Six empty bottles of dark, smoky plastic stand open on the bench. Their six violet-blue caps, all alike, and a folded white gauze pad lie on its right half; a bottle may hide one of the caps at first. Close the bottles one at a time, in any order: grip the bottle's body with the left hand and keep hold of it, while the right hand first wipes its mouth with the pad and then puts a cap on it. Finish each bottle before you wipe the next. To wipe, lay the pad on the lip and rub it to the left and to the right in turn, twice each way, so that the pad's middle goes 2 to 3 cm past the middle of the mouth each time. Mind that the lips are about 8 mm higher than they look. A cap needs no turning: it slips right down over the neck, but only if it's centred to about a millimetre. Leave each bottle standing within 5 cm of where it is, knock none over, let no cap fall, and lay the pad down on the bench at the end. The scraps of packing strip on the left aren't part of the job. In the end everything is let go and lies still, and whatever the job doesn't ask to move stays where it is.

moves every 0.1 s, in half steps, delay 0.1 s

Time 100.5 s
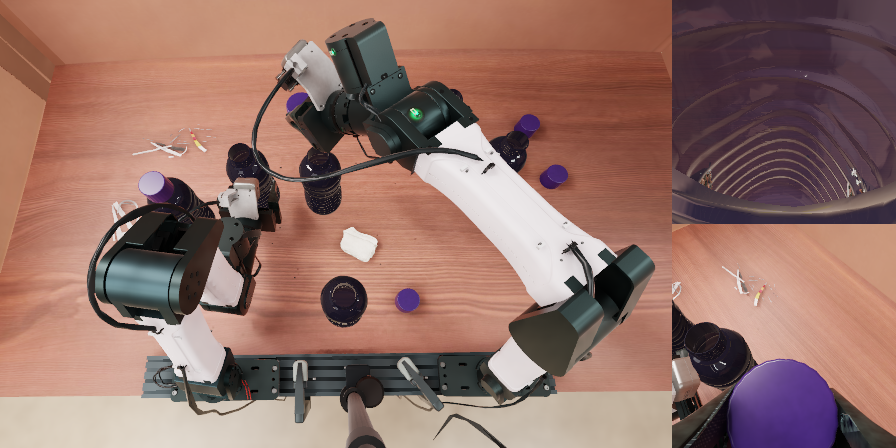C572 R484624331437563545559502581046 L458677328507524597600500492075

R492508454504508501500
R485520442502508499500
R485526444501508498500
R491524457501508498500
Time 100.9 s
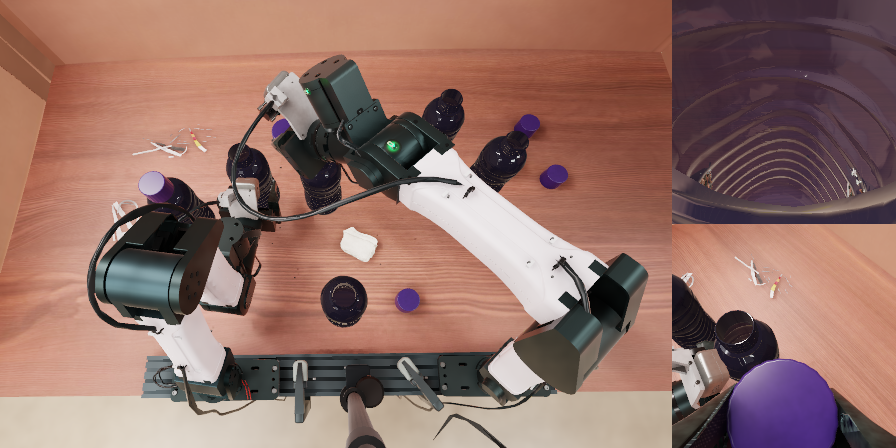C572 R479631323438565545559501581046 L458677328507524597600500492075

R500518469502510499500
R504510476502510501500
R508496483505508503500
R502480491505506503500
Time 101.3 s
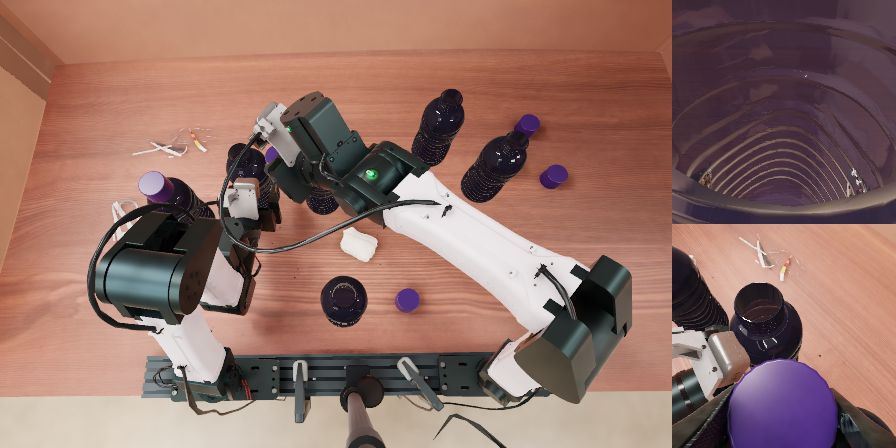C572 R476638319441568544561501579046 L458677328507524597600500492075

R498470499507506504500
R492466500507504504500
R490464503505504505500
R487464507506504507500
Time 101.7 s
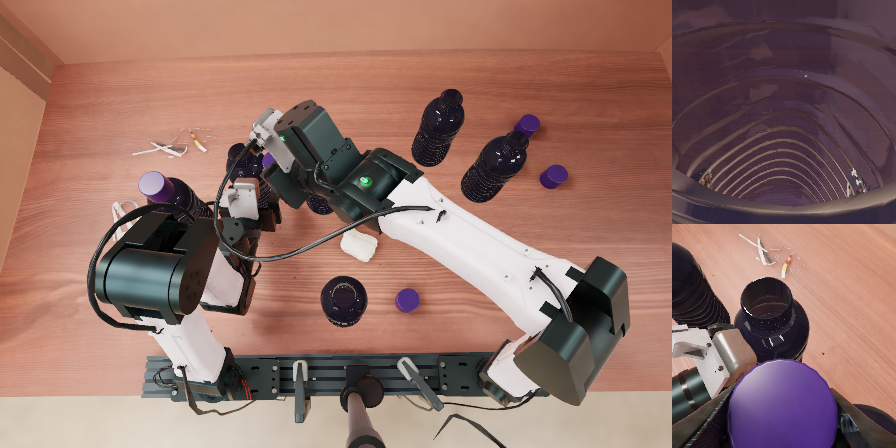C572 R475638318442568545562500579046 L458677328507524597600500492075

R486470508505504505500
R484478508
R487478507
R494478508505502503500
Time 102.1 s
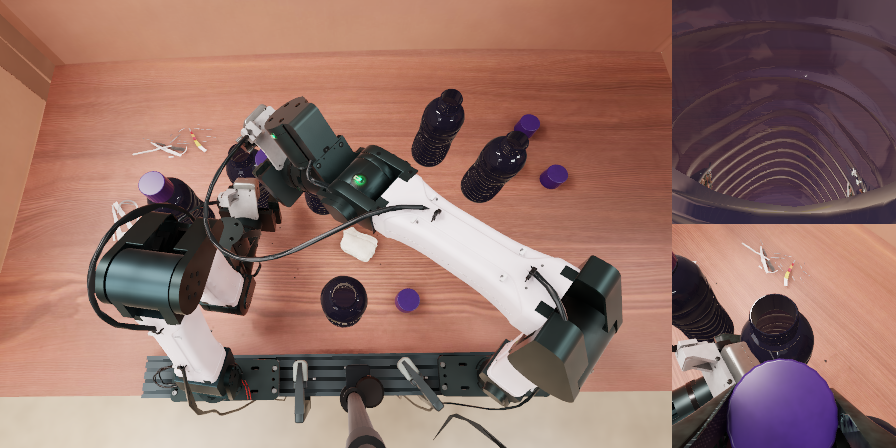C572 R472636318441567546562501579046 L458677328507524597600500492075

R500478506505502503500
R500480506505502503500
R502480506505502503500
R502480506
R502482506
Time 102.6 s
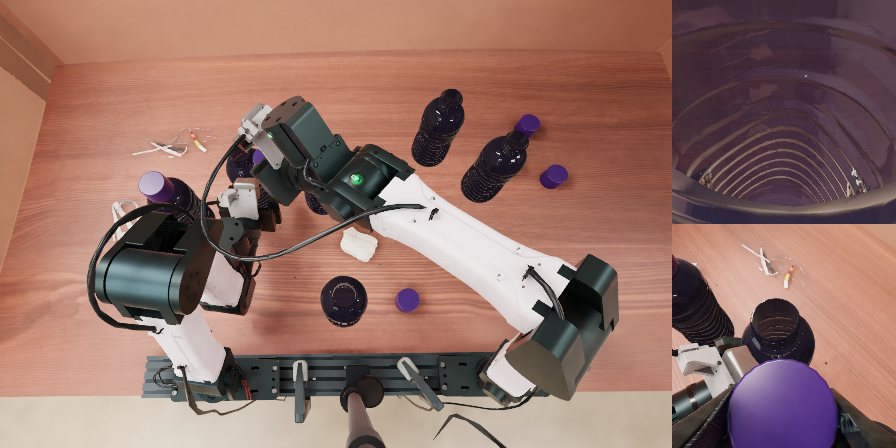C572 R472636318441566546562500578046 L458677328507524597600500492075

R501484504
R501488502
R502492501
R502492499
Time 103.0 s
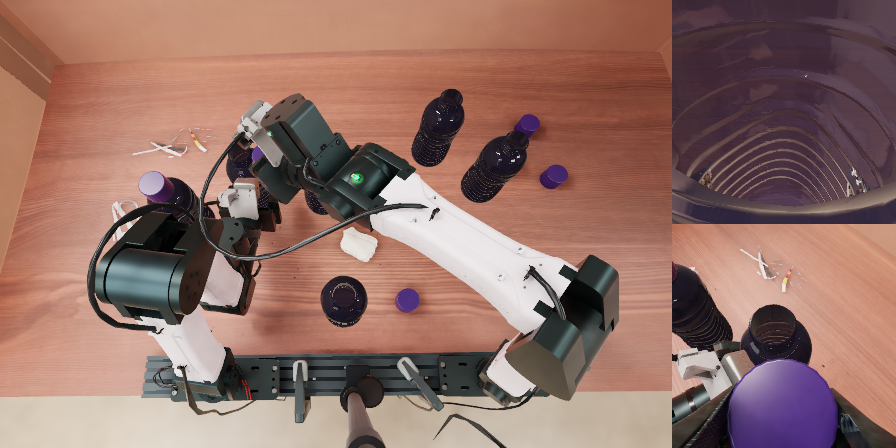C572 R472635319441566547563500578046 L458677328507524597600500492075

R500494500
R500494500
R500494500
R500494500
R500494500
R500494500
R500494500
R500494500
R500494500
R496492501509500512500
R492492502519500524500
R497514497519500524500
R498546492513500519500
R486562495507500513500
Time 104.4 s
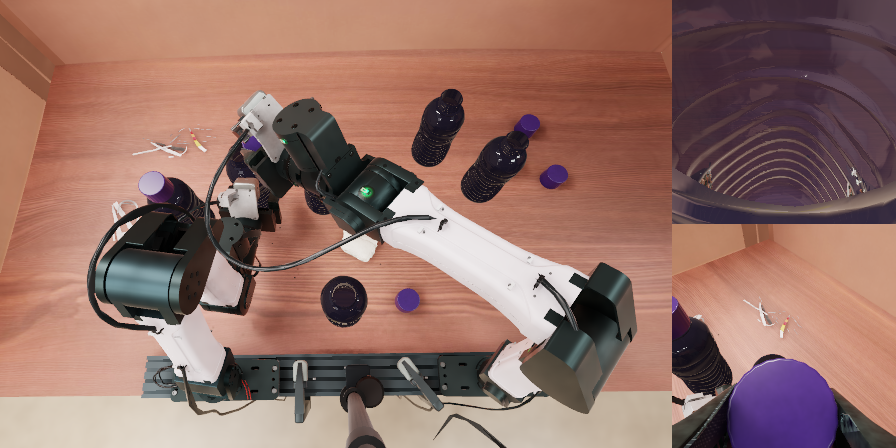C572 R468627322430542557563499578046 L458677328507524597600500492075

R481566497502500506500
R475560500
R475572507492500492500
R473580509489500488500
